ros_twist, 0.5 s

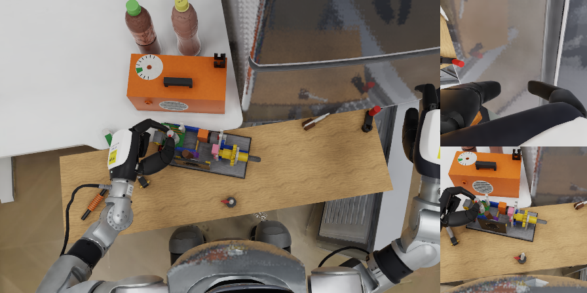R 318 -363 281, 80 -5 -60, 60 1 80, 36, tips -19 97 190, -19 146 197, -18 100 111, -38 101 108, -57 106 101. L 325 137 91, 43 -85 -32, 90 40 15, 14, tips 10 106 186, 12 136 192, 12 102 112, 31 108 109, 49 113 101. Camera 117 22 891, 21 -1 -98, -5 -100 0

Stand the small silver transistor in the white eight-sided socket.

right_twist: {linear: {x: 0.000, y: 0.000, z: 0.000}, angular: {x: 0.00, y: 0.00, z: 0.00}}
right_gripper: {position: 0.040}
right_thumb: {thumb_x: 0.000, thumb_y: 0.000, thumb_z: 0.000}
right_index: {index_x: 0.000, index_y: 0.000, index_z: 0.000}
right_middle: {middle_x: 0.000, middle_y: 0.000, middle_z: 0.000}
right_ring: {ring_x: 0.000, ring_y: 0.000, ring_z: 0.000}
right_little: {little_x: 0.000, little_y: 0.000, little_z: 0.000}
left_twist: {linear: {x: 0.000, y: -0.001, z: -0.012}, angular: {x: 0.00, y: 0.00, z: 0.00}}
left_gripper: {position: 0.000}
left_thumb: {thumb_x: 0.000, thumb_y: 0.000, thumb_z: 0.000}
left_index: {index_x: 0.000, index_y: 0.000, index_z: 0.000}
left_middle: {middle_x: 0.000, middle_y: 0.000, middle_z: 0.000}
left_ring: {ring_x: 0.000, ring_y: 0.000, ring_z: 0.000}
left_little: {little_x: 0.000, little_y: 0.000, little_z: 0.000}
